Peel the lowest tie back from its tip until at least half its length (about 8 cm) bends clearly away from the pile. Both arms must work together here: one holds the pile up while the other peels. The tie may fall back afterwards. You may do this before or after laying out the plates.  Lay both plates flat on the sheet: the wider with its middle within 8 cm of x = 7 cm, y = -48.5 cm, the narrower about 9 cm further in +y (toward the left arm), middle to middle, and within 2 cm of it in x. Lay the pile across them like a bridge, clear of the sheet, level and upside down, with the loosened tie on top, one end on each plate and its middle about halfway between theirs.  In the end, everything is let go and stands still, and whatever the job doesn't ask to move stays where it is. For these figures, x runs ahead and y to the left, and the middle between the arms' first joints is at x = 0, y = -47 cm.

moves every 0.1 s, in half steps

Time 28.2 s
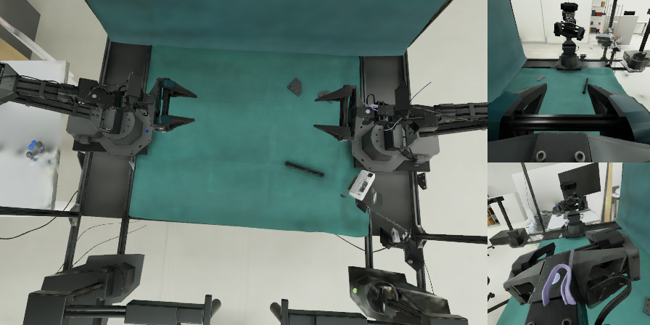C578 R551688325400500506506483598065 L467694331600505493493498400066

R512524517501508490500
R522546535501514482500
R525554540501518479500
R529558545502520477500
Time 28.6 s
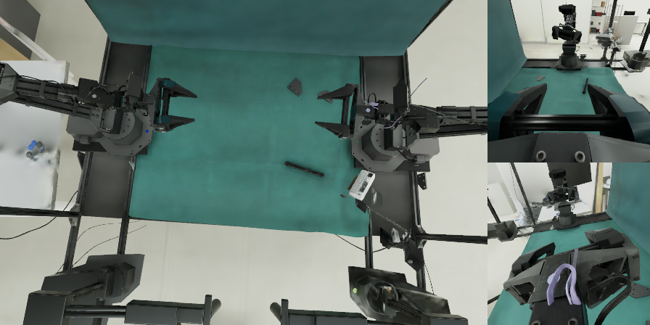C578 R555696331401510514512481598065 L467694331600505493493498400066

R531560546501522476500
R528554540500520477500
R528554543498520476500
R531556543498522473500
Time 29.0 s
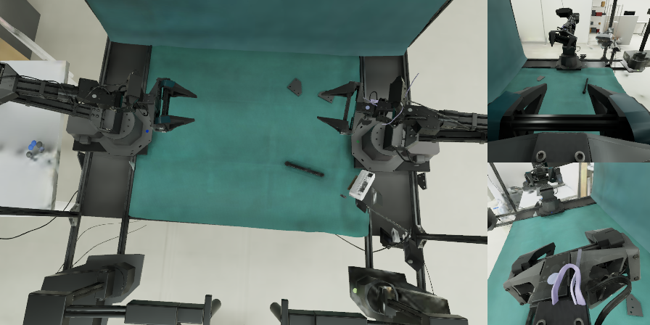C578 R560705338406524525520480596065 L467694331600505493493498400066

R525546535498518476500
R525546538497520475500
R529554542497522469500
R522542532498516476500
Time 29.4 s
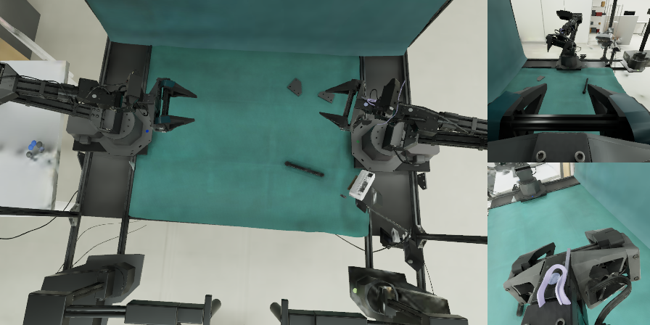C578 R565714345414538535528479594065 L467694331600505493493498400066

R522542535497516475500
R523548539492518470500
R528556546488522463500
R528550546485522464500
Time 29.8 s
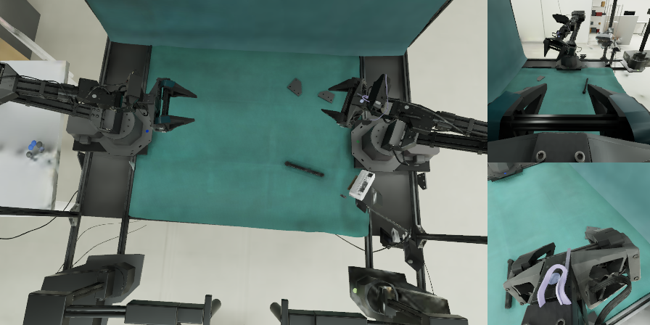C578 R569722350426553540534477591065 L467694331600505493493498400066

R525544543484520465500
R524544542482520466500
R522542541479520466500
R522540538479518466500
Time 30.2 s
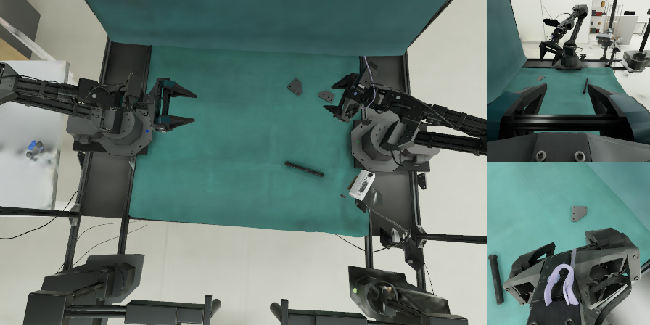C578 R575733358448575541541480589065 L467694331600505493493498400066

R521538536478516468500
R521540536475516468500
R521540536474516469500
R519540535474516469500
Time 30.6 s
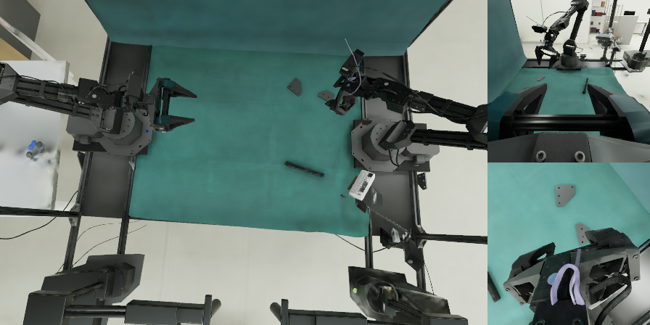C578 R580741363468589532546485588065 L467694331600505493493498400066

R519540535473516471500
R518542534471514472500
R515540531473512477500
R512534525477510481500
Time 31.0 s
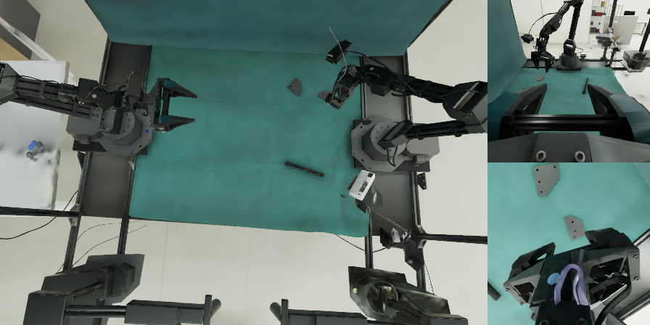C578 R583749368485597518551492586065 L467694331600505493493498400066

R508524521481508485500
R503512514489504492500
R500508511491502495500
R499510510491500495500
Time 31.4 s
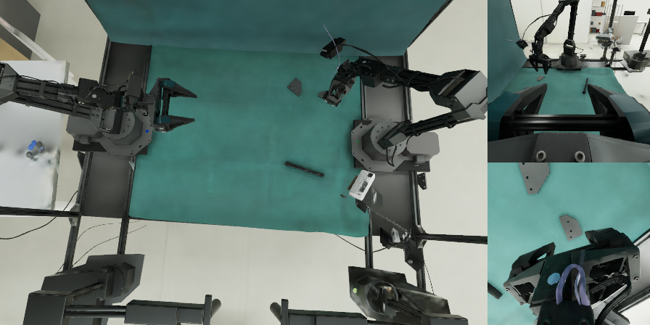C578 R585754370494600508553497584065 L467694331600505493493498400066

R500510508491500495500
R500508508491500495500
R499508510493502493500
R500508508493502493500
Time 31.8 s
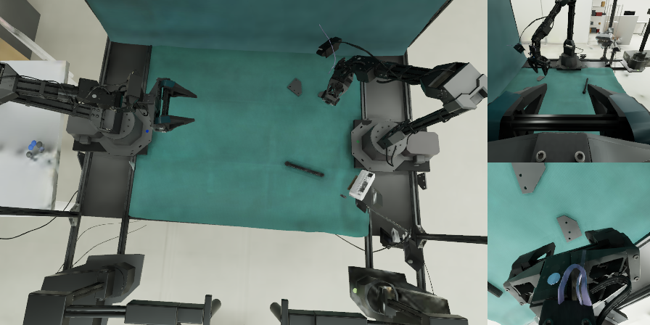C578 R586757370499600501554500584065 L467694331600505493493498400066

R499506510493500496500
R499498510
R497494509
R496492507
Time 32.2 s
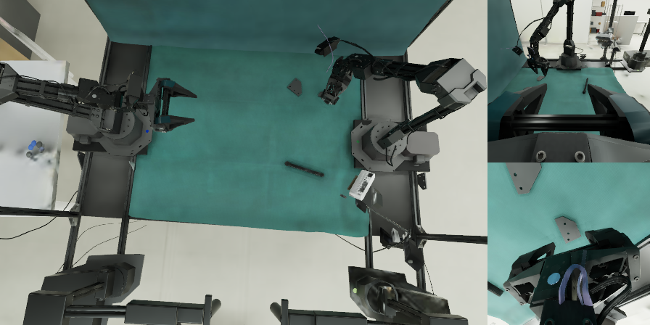C578 R586758371501600498554501584065 L467694331600505493493498400066

R496492504
R496490504
R496490504
R496492504
R496492504
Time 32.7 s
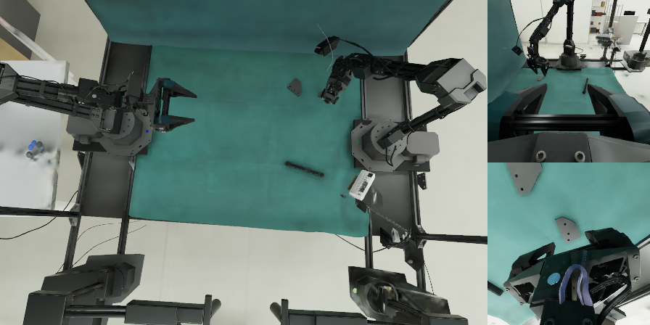C578 R586758371501600498554501584065 L467694331600505493493498400066

R497496503
hold
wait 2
R499512501501498499500
R499522504501496499500
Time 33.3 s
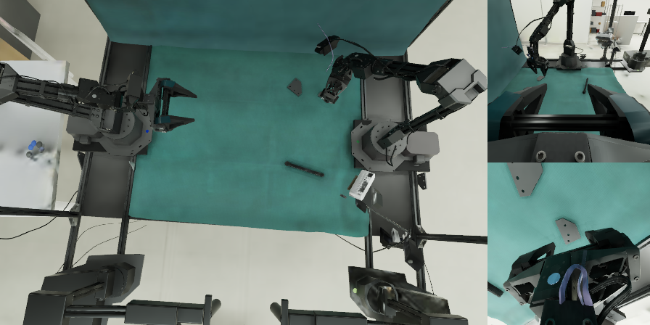C578 R585758372500600499554501584065 L467694331600505493493498400066

R499528504500496500500
R501528501499494499500
R504524498
R504522496
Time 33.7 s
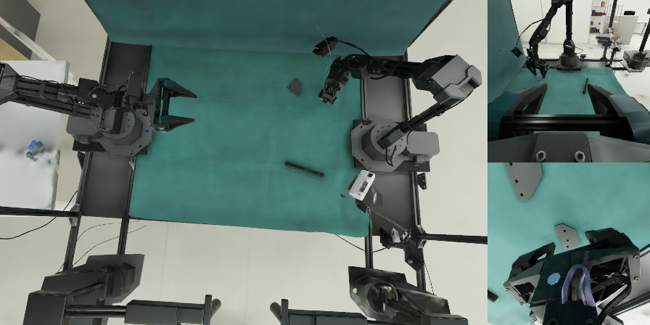C578 R584761373499600500551500586065 L467694331600505493493498400066

R506520494
R507520493
R505520491
R507520490
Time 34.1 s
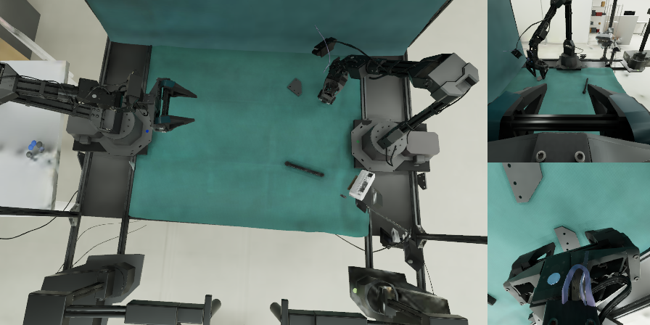C578 R584763374499600501551500586065 L467694331600505493493498400066

R510520490
R511516488
R510514487
R510514487
R510514487
R510514487
R510514487
R510514487
R510514487
R510514487
R510514487
R510514487
R510514487
R510514487
R506508494
R500504500
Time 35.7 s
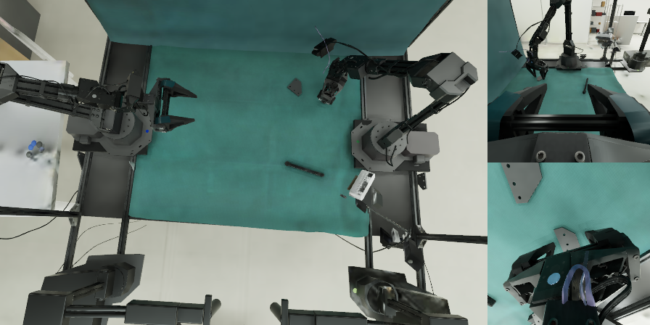C578 R584763374499600501551500586065 L467694331600506493493498400066

R500504500497500497460
R501504499497500497460
R503504497497500497469
R503506497499500499485
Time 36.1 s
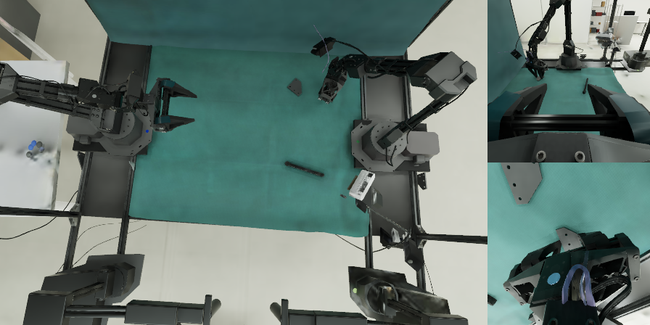C578 R584763374500600500551500586038 L467694331600506493493498400066

R503506497499500499485
R503506497499500499485
R497492494
R490478493
R463468487499496499490
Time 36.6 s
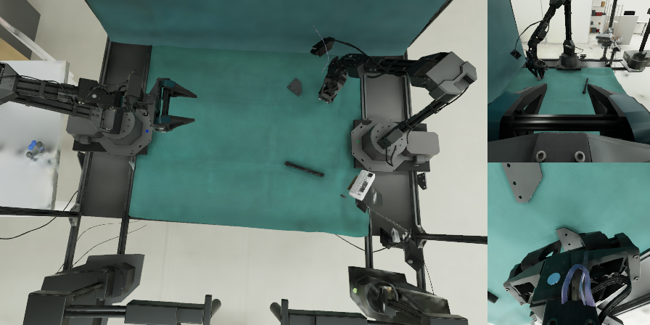C578 R583762373501600498551501586038 L467694331600506493493498400066

R436462480501492501490
R422462478503488503490
R417468476503486503490
R417474476501486501490
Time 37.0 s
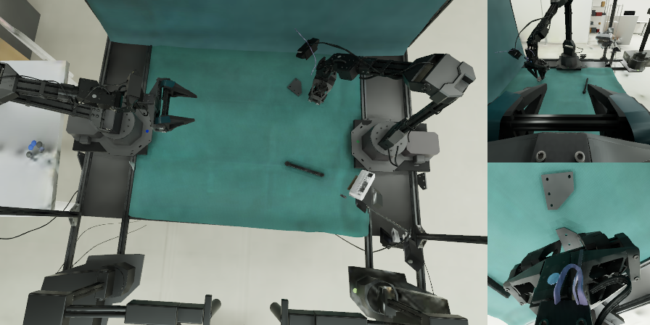C578 R572757370501600499546501589038 L467694331600506493493498400066

R419482475500486500490
R417486473500488500490
R417488473501488501490
R416488472501488501490
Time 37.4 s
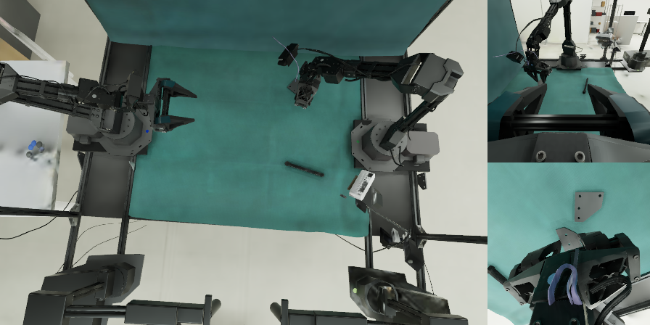C578 R559755366501600499539501592038 L467694331600506493493498400066

R415490474501488501490
R415490474501488501490
R415492474500488503490
R416492472500488503490
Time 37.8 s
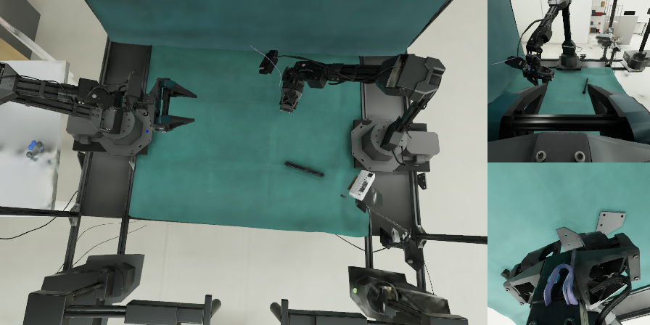C578 R543754362502600499530501595038 L467694331600506493493498400066

R416492472501488501490
R416492472501488501490
R415494471500488503490
R413494472500488503490
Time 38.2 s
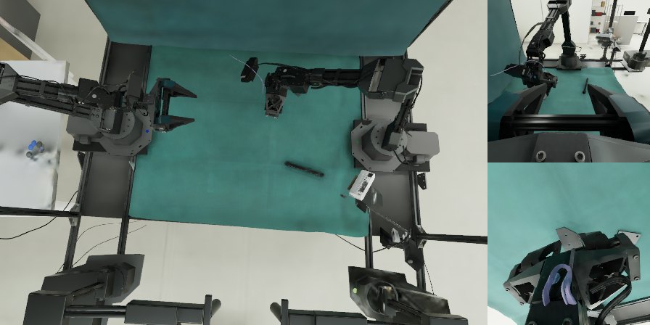C578 R529755358502600499523501597038 L467694331600506493493498400066

R413494472500488503490
R415494471500488503490
R413498469500488503490
R417496471502488504490
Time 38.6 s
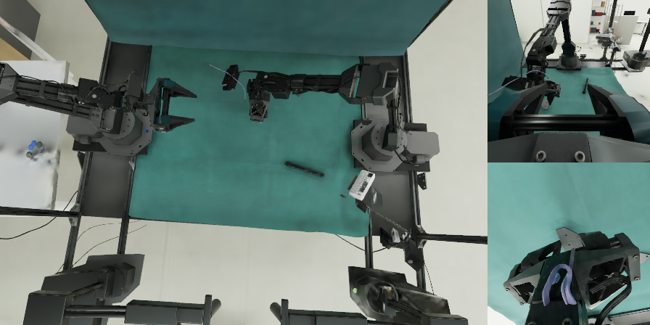C578 R515757354503600499515501599038 L467694331600506493493498400066

R442492477502492504490
R452496481502492504490
R456500485500494503490
R456500485502494504490
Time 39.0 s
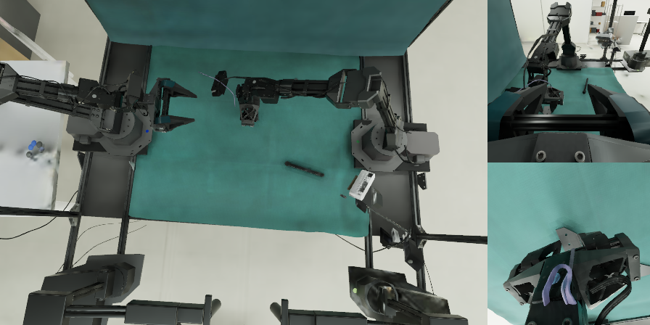C578 R508760351503600499512501599038 L467694331600506493493498400066

R463496484502494504490
R467494485502494504490
R471490486502494504490
R474490489502496504490
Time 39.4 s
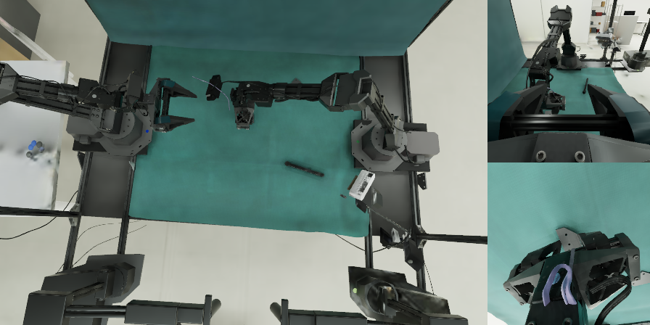C578 R504762350503600499509501600038 L467694331600506493493498400066

R474488489500496506490
R477484492500496506490
R483486492500496506490
R487492490
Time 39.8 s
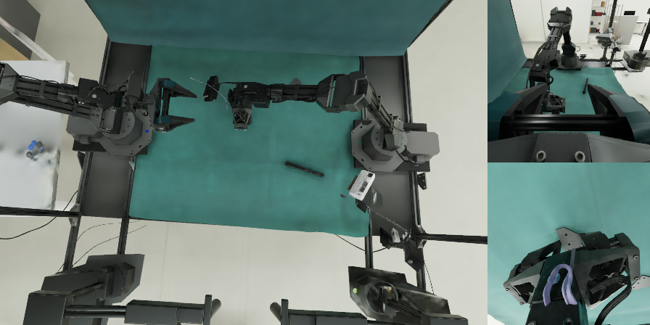C578 R502763350503600499508501600038 L467694331600506493493498400066

R489490492
R490488490
R490488490
R491490492
R491490492
R491488492
R493490493
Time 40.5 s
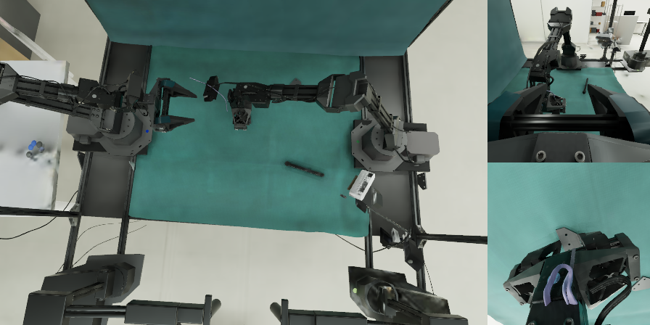C578 R501763349502600499508501600038 L467694331600506493493498400066

R494490492
R496490499
R497490500
R499492504
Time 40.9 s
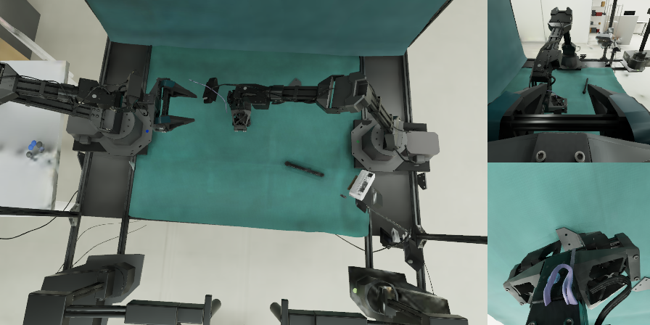C578 R501763348502600499507501600038 L467694331600506493493498400066

R499492504
R499492504
R497492503
R499492501
R499494501
R499494501
R500496503
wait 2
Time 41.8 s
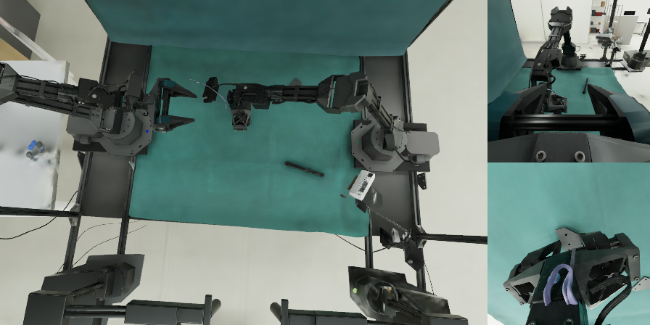C578 R500762348501600499507501600038 L467694331600506493493498400066

hold
hold
R500500500500500500517
R500500500500500500517
R500500500500500500513
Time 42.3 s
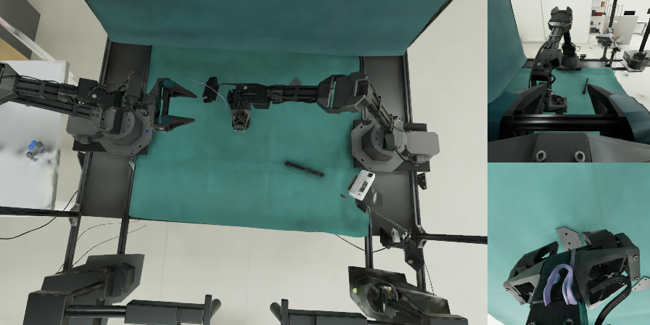C578 R500762348501600499507501600052 L467694331600506493493498400066

hold
hold
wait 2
R506484503
R509468505
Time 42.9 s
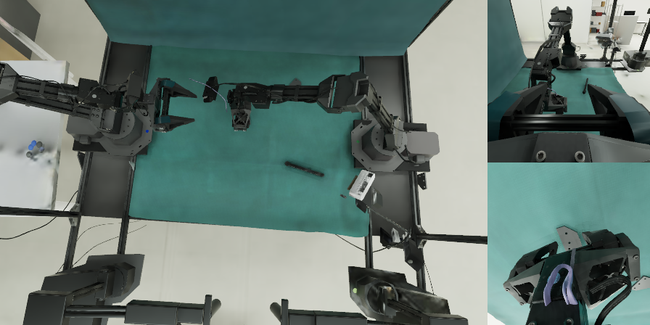C578 R501761348501600499507501600053 L467694331600506493493498400066

R539448526500512500513
R569440547501526499513
R583456560500532497507
R582478559500530497500
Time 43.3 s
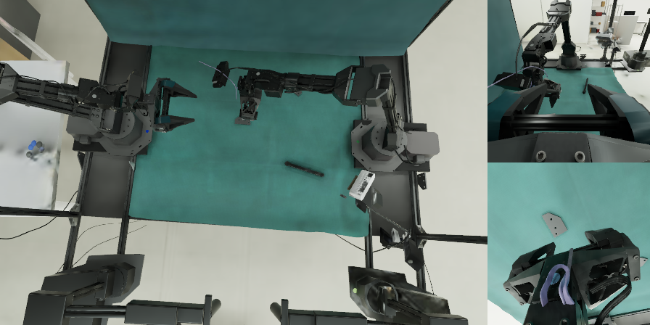C578 R510750356500600500519501598065 L467694331600506493493498400066

R579494551498526496500
R553502529498516496500
R553506529498518496500
R561512531498520496500
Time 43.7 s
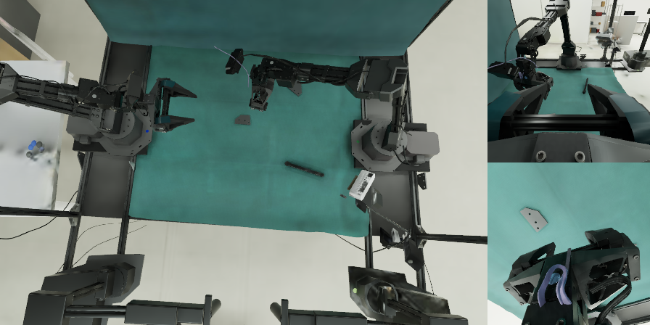C578 R520749362500600500529500596065 L467694331600506493493498400066

R574510541500524497500
R556512534499520499500
R556516531497518497500
R563522533498520496500
